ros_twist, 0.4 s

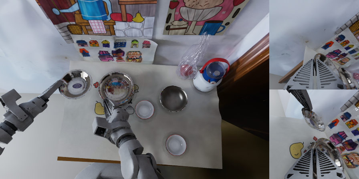R 586 56 65, 69 43 -58, 73 -38 57, 8. L 655 277 83, 83 -35 -43, 2 -76 65, 7. Base. Camera 413 -87 769, 31 3 -95, 5 -100 -2

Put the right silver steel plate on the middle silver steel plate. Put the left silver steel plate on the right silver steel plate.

right_twist: {linear: {x: -0.005, y: -0.007, z: -0.035}, angular: {x: -0.01, y: -0.01, z: 0.00}}
right_gripper: {position: 0.000}
left_twist: {linear: {x: 0.000, y: 0.000, z: 0.000}, angular: {x: 0.00, y: 0.00, z: 0.00}}
left_gripper: {position: 0.000}
cmd_vel: {linear: {x: 0.000, y: 0.000}, angular: {z: 0.000}}
